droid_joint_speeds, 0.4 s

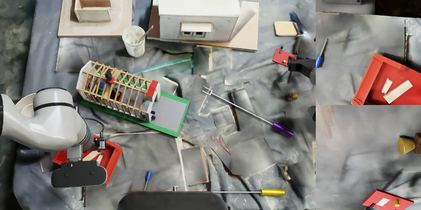R joints 21 76 -101 -72 -118 -41 -1, 518 -406 71, 70 5 -71, -8 100 0, 20. L joints 82 51 -8 118 72 57 -84, 241 177 122, 2 5 -100, -7 100 5, 32. Camera 108 2 853, 32 1 -95, 0 -100 -1

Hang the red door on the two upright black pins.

[0.12, 0.19, -0.07, 0.37, 0.05, 0.19, -0.23, 0.71, 0.00, 0.00, 0.00, 0.00, 0.00, 0.00, 0.00, 0.50]
